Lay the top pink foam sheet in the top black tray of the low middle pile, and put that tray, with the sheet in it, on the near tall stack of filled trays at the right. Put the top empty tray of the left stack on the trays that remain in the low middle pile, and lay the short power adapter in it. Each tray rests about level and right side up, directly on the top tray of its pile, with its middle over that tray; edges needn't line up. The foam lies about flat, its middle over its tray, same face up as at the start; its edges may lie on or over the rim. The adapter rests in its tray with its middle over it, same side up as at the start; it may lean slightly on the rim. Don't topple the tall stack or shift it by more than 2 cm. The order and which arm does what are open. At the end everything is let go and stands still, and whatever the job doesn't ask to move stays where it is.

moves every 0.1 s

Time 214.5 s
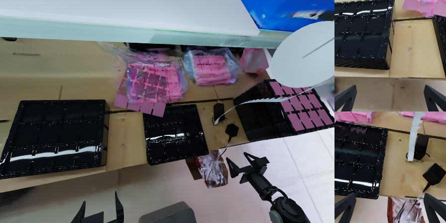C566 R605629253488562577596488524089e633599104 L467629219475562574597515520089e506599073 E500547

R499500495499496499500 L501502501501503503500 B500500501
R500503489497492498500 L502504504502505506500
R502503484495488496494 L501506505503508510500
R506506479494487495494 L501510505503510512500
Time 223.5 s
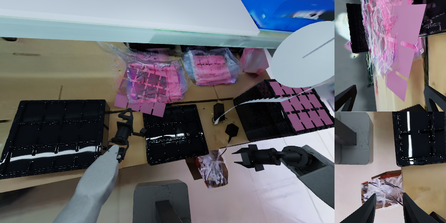C566 R607635250465593497494501600035e686560165 L480656305514535593495594466089e449586161 E500547

B519504493
B519504493
B519504494
B519504494
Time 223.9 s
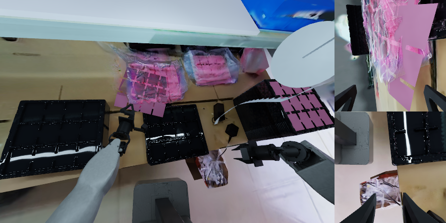C566 R608635254464593497495501600035e685560167 L481656311515535593494594466089e448586168 E500547

B514503496
B509503497
B505502499
hold
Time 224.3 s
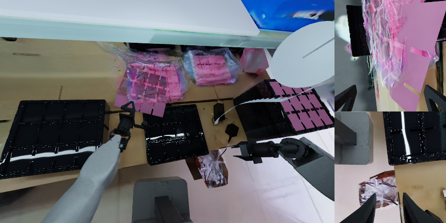C566 R608635257464593498496501600035e685560169 L481656314516535592494594466089e447586171 E500547

hold
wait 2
L496498494
L493496488
L492507488499501500500
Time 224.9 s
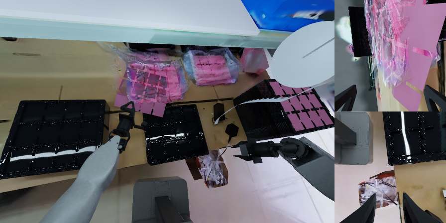C566 R608635257464593498496501600035e685560170 L482654313516534593494594467089e446585170 E500547

L490520491
L495528503
L502529513
L511523521
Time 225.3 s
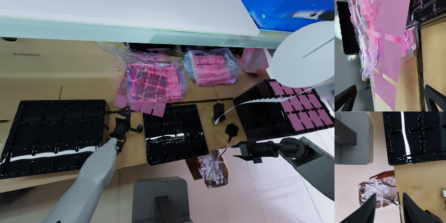C566 R607635257464593498496501600035e685560170 L477667312515537592493593464089e450587173 E500547

L513512526
L509504527
L506502525
L506500523501500499495
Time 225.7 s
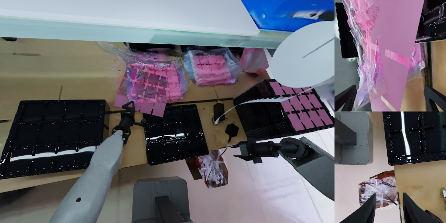C566 R607635257464593498496501600035e685560170 L480669322516536592494593465088e458588183 E500547

L506501522501500499495
L505490513500500500469
L505479503500501500472
L503473497501501500460
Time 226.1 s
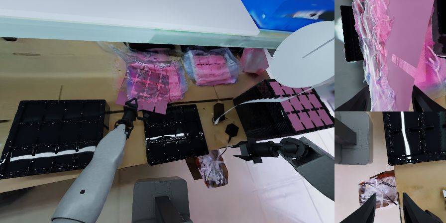C566 R608635257464593498496501600035e685560170 L484663327518534592494594466049e459587186 E500547

L493483491500500501473
L490489489499499501460
L495489491500499500471
L499493495500500500486
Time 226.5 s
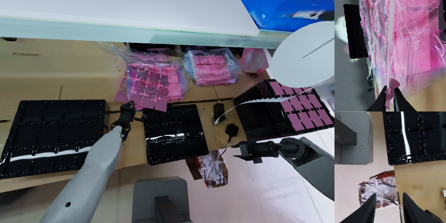C566 R608635257464593498496501600035e685560169 L481658324517535592493594466009e453586181 E500547

L499498498500500500491
L500500499500500500491
L500500500500500500491
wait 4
L506498494500499499491
L510497489499498500491
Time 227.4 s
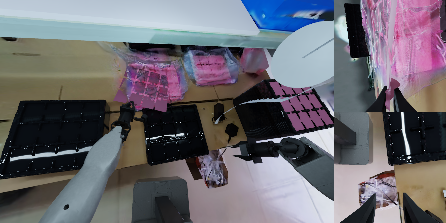C566 R608635257464593498496501600035e685560169 L482657323515535592494594466009e452586179 E500547

L519497480499497500491
L522496475498496500491
L530495468498496499491
L532494465498495500491
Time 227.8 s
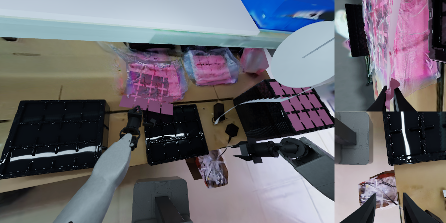C566 R608635257464593498496501600035e685560169 L491654314509536593496593464009e452588171 E500547

L534494463498494500491
L536495463498495500491
L538497463497495499491
L538499463497495499491
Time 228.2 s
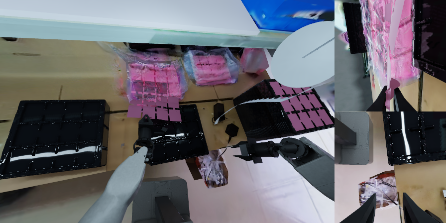C566 R608635257464593498496501600035e685560169 L503652301501540592499592460009e455591162 E500547

L537502465498495499491
L536506465497495500491
L535510466497495499491
L534511467497495499491
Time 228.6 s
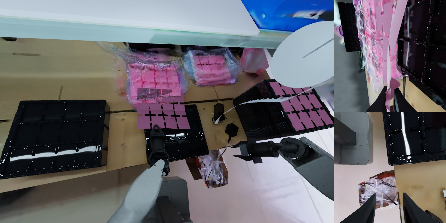C566 R608635257464593498496501600035e685560169 L516655289494543590503590457009e463594155 E500547

L533514469497495499491
L532516470497496499491e535509476
L531517471497496499491e539509474
L532521467496495499491
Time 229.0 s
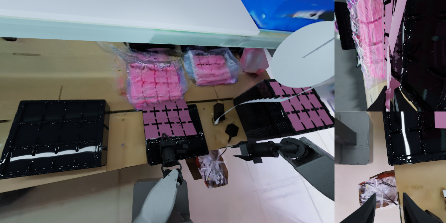C566 R608635257464593498496501600035e685560169 L528660278489546588506589455009e475597147 E500547

L532523467496495499491
L529520471497496500491
Re500500500 L518511483e522502488
Re500500500 L507503494e506500497
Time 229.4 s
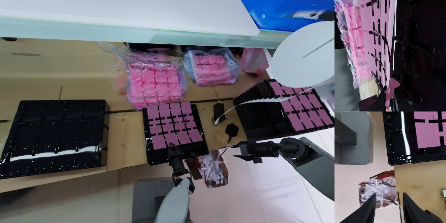C566 R608635257464593498496501600035e685560169 L538667268486550586508587451009e485598142 E500547

L507507494
Re500500500 L502506497e499500505
Re500500500 L501504499e494500508
Re500500500 Le490500511
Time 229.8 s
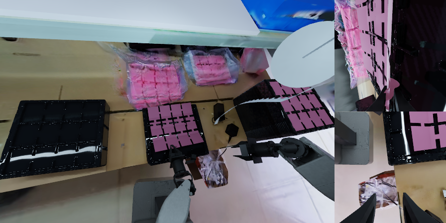C566 R608635257464593498496501600035e685560169 L540670266486550585509586451009e485598143 E500547

L504504499
Re500500500 L501505498e502500502
Re500500500 L501504497e498500504
L504506495
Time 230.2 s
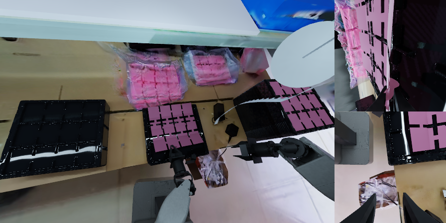C566 R608635257464593498496501600035e685560169 L540671266485550585508587451009e484598145 E500547

Re500500500 L505505496e499500505
Re500500500 L501503499e495500509
L502504500
L500499501500499501526
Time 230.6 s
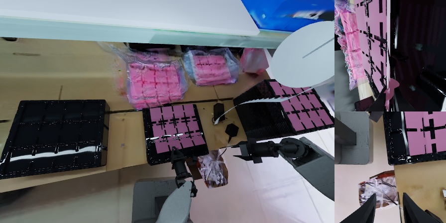C566 R608635257465593498496501600035e685560169 L542672264485549586508587451011e483599147 E500547

L500495499499499500526
L501493500500500499520
L500495501
L500498493499502500500
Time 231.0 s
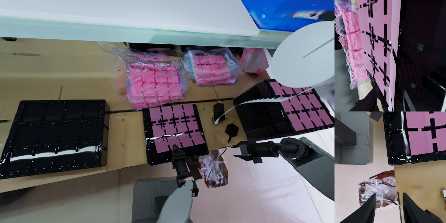C566 R608635257465593498496501600035e685560169 L543670265485550586509587451033e483599147 E500547

L500499484497503501500
Re500500500 L500499487497502500500e488498496
L500497481496503500500
Re500500500 L500497487497503500500e483497501
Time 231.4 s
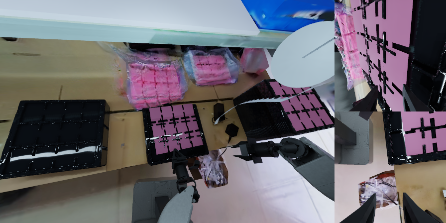C566 R608635257465593498496501600035e685560170 L544670259489554583508584447033e477598145 E500547

Re500500500 L499497494e485497507
L497498488497502500500
L496478487492503500500
L493463485487503500500
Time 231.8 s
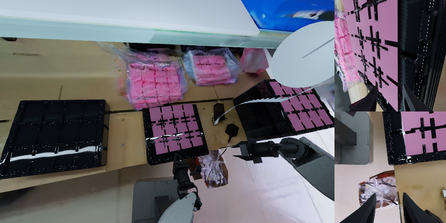C566 R608635257465593498496501600035e685560170 L544666253493563578506578438033e470596145 E500547

L492457490488502499500e487495478
L492460489488501499500e493496479
L499469486490501499500
L501476490493501498500
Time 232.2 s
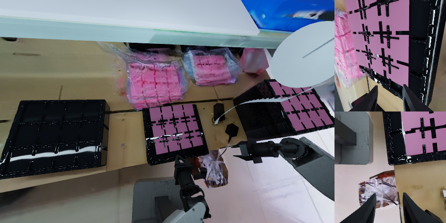C566 R608635257465593498496501600035e685560169 L542652250494573569506569428033e467595139 E500547

L497489497496501500500
L495495502e500499496
L497498504e504500495
hold
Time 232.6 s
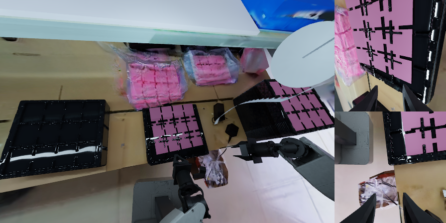C566 R608635257465593498496501600035e685560169 L540649250494574566506567426033e465594139 E500547

L504501495
L503501497
hold
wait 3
R493503500500500498500 L493499499499500499500
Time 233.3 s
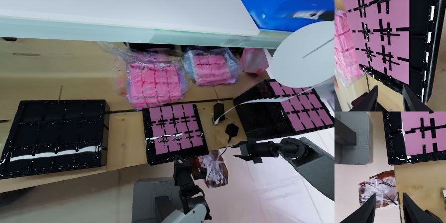C566 R608635257465593498496501600035e685560169 L541650249495575566506566425033e466594139 E500547

R486506499501499497500 L485498499498500499500
R474510498501498496500 L473496498495499500500e494496483
R467511498500498495500 L462496499494499501500e491494480
R462511500500498495500 L461495497494499500500
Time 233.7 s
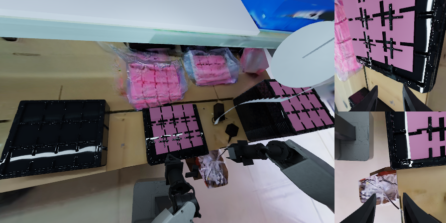C566 R600641255473596497494501600035e680565172 L530648250495579561507561421033e463593134 E500547

R461510502501498495500 L468497492493501499500
R467509502502498495500 L464497497494500500500e490493484
R467510502501498495500 L460495501495500501500e496494481
R467512501501498495500 L465496496494499500500
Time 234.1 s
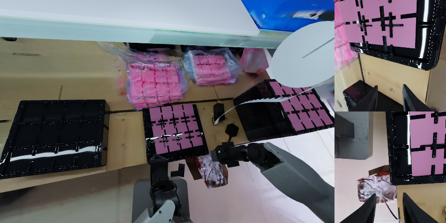C566 R587646253481598498491500600035e671572177 L515646249495584554507554416033e457590130 E500547

R464512502501498495500 L472497490492501499500
R474506502500499497500 L476497497496500500500
R474507502500499497500 L468495503498500501500e494495491
R474510502501499494500e473517509 L468495500495500500500e495495491
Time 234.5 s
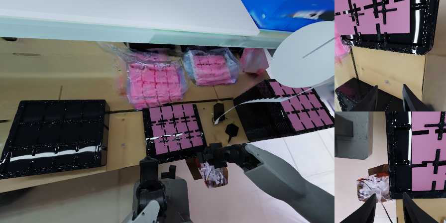C566 R578650253489599499489500599035e663577182 L504645248496588548507548413033e452587128 E500547

R467513502501498493500e466520510 L466496495493499499500
R469508498 L478499495495501500500
R472511496499498498500 L474498498496501501500
R479515500501499496500 L467496500496500501500e485492499
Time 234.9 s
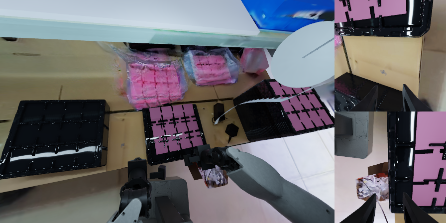C566 R567656251495600499486501599035e652583184 L494644246497591541508541409033e448585127 E500547

R476518503501499495500e468515504 L461495500495500500500e482490499
R478510500e472515497 L474498499496500500500
R483512498500500500500 L475500497496500500500
R493520495 L470500497495500500500
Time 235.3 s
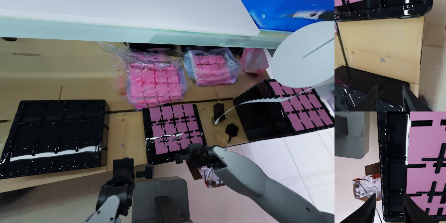C566 R560660253498600501485499599035e643587185 L483643245498594535508535407033e443582126 E500547

R499526496 L462500497494500500500
R498517496499500499500 L470500500497500502500
R496510497e485509489 L472501500497500501500
R497509500e485509487 L471503497496500500500
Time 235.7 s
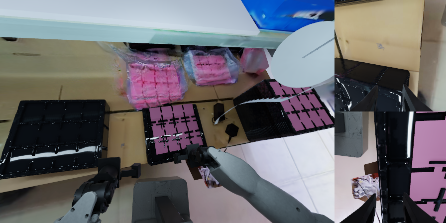C566 R561666253501600501485499599035e640589183 L473642246498595531508531405033e438579127 E500547

R495513496 L462503496495500500500
R496512491 L469501499497500501500
R499505495 L473501499497500501500
Re493504492 L470503498496500500500
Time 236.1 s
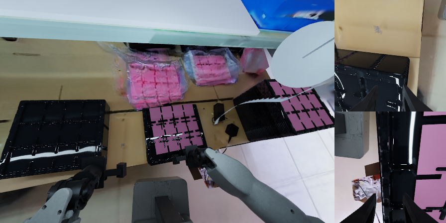C566 R560670252500600500485500599035e637591180 L460643245497596527508527404033e433575127 E500547

Re492504491 L463503497495499500500e481485504
R497501496 L469501499497499501500e483487504
R495502492 L470500500497500501500
R497501495 L468501500496500500500
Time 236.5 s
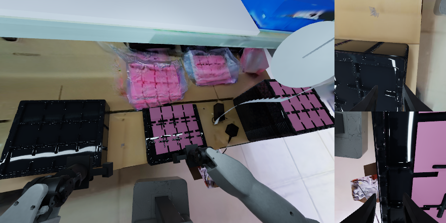C566 R560670253500600501485499599035e635592178 L448644244499598521509521403033e427571128 E500547

R499500498 L462503498495500500500
Re492504492 L471501499497500501500
Re491504491 L471500500498500501500
R497501497 L469501499496500500500
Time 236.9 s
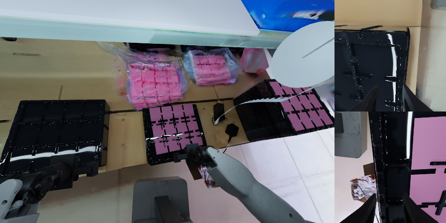C566 R561669254500600502486499599035e634593176 L436644243499599516509516402033e423568129 E500547

R496502496 L462503497495500500500
R498500499 L471500499497499501500
L471499501498499501500
Re494503494 L469500500497500500500
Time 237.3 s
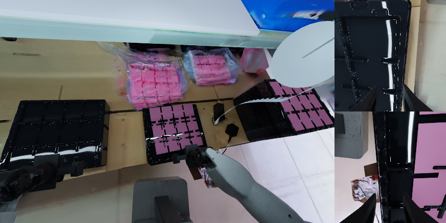C566 R560670253500600501485499599035e633593175 L425645242499599511509511401033e420565131 E500547

Re493503493 L462502499495500500500
R498501498 L472500500497500501500
R498501497 L471497504498499501500
R499501498 L470499503497500500500
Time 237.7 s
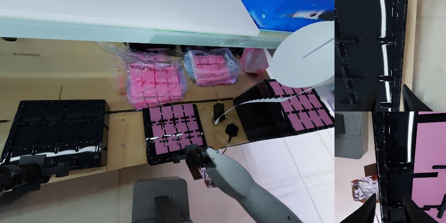C566 R560670253500600501486499599035e632594174 L414647241500600506509506401033e417562133 E500547

L465500501496499500500e488489512
L475499501e490490509
Re493503494 L479500503499500501500
Re493503493 L484504502499501500500
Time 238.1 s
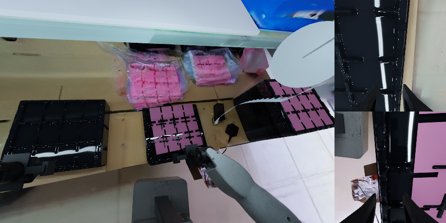C566 R560670253500600501485499599035e631594173 L404646241499600503510503401033e414560136 E500547

R498501497 L486507500498500500500
R499500498 L487505501
L491502502
L495503502
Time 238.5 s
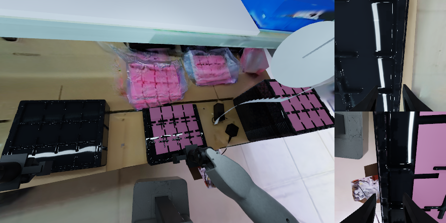C566 R560670253500600501485499599035e630595172 L400649240500600500510500400033e414560138 E500547

L498505502
L499507502
Re494502496 L499507502
Re493502495 L499507501
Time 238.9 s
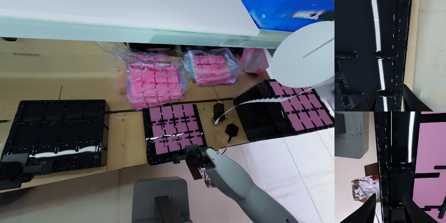C566 R560670253500600501485499599035e630595172 L399651240500600500510500401033e414561139 E500547

R498501499 L499504501
R497500499
L499499502
L499499502
